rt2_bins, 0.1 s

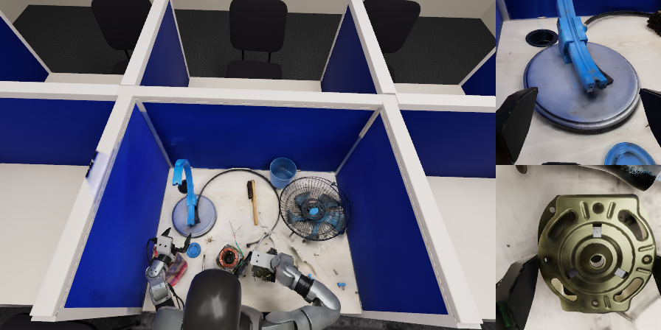R 194 -125 20, 4 30 -95, 98 -20 -2, 81. L 282 219 91, 92 -23 -32, -22 -97 6, 82. Camera 56 -48 1059, 49 2 -87, 7 -100 1

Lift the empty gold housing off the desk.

0 128 128 128 128 128 128 0 128 128 128 128 128 128 0
